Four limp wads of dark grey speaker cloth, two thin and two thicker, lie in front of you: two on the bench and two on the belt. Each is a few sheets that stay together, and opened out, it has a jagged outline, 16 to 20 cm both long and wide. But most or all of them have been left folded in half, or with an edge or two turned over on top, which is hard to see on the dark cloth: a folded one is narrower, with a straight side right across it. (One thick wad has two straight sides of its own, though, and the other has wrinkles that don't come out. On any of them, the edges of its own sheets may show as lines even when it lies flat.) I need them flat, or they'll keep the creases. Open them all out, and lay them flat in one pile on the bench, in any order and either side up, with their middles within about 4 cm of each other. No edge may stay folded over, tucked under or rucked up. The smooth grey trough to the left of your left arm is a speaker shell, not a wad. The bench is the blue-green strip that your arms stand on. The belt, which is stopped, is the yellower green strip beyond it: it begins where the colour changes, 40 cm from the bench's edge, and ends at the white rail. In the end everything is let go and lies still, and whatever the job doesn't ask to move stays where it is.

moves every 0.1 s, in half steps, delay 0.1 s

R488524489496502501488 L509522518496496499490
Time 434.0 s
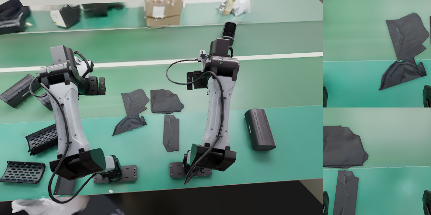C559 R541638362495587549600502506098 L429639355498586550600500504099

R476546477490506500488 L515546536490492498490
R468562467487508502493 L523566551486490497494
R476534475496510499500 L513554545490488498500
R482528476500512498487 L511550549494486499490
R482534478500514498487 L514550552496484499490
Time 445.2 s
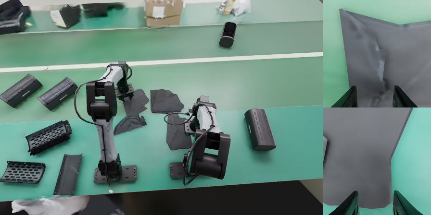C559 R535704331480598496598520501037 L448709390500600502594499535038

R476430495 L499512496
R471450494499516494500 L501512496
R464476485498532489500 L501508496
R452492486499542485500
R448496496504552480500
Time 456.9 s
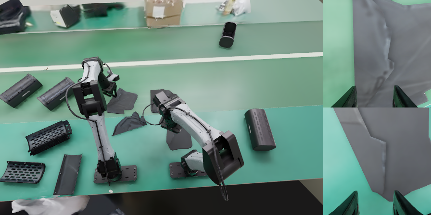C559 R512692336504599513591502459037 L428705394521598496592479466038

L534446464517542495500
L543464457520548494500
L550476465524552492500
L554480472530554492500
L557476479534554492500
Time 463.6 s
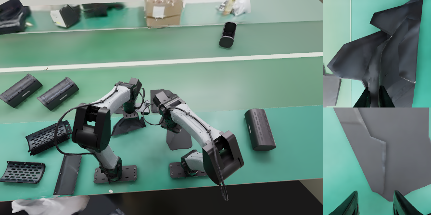C559 R512692336504599513591502459037 L458700355487599502520505402010

L504470493
L505472495
L505478497
L502488500
hold
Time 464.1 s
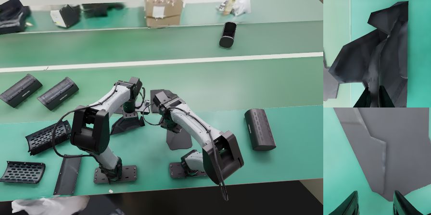C559 R512692336504599513591502459037 L458696354485599503520506402010

hold
hold
hold
hold
hold
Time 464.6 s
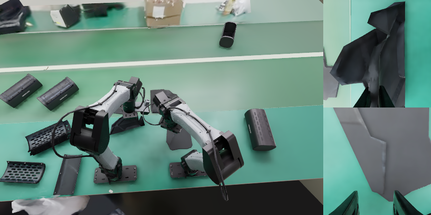C559 R512692336504599513591502459037 L458696354485599503520506402010

hold
hold
hold
hold
hold
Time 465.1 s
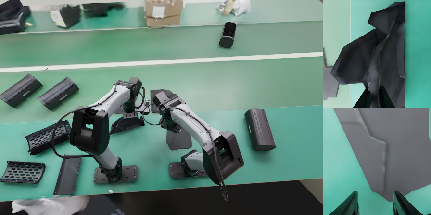C559 R512692336504599513591502459037 L458696354485599503520506402010

hold
hold
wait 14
L497526516498502491492
L493552527493506482492
L493554525493506482492
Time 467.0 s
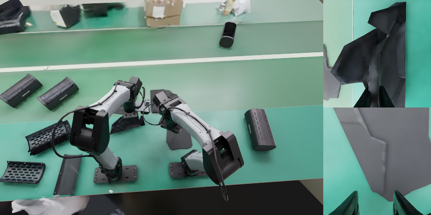C559 R512692336504599513591502459037 L458697355486599504520506402009

L493568527492510478492
L499574526491514474492
L498566518491512476492
L503550505491510482492
L507526493494508489492
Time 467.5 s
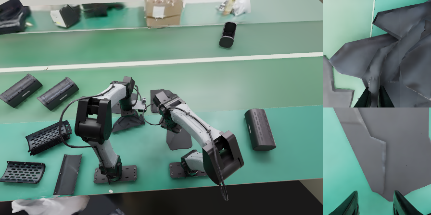C559 R512692336504599513591502459037 L455707362497600501517502402009

L509516487494506491530
L507512483493502493530
L507506483493502493522
L505498483493502495500
L503508482493502495500
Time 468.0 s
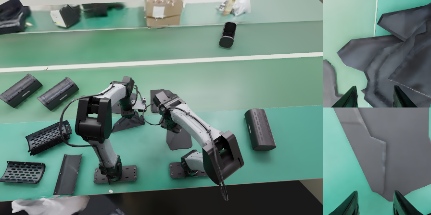C559 R512692336504599513591502459037 L456708363499600502515502401038

L503518482493502495500
L503518482493500495490
L503518482493500495490
L504518480491500494494
L504518480491500494500
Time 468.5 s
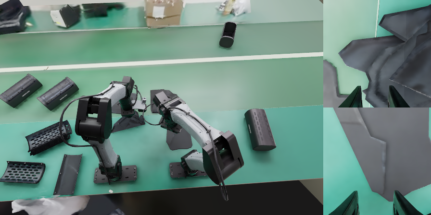C559 R512692336504599513591502459037 L456707364499600503515503401029

L504518480491500494500
L504518480491500494500
L502516482493500496488
L501512486494500497488
L500508492496500499494
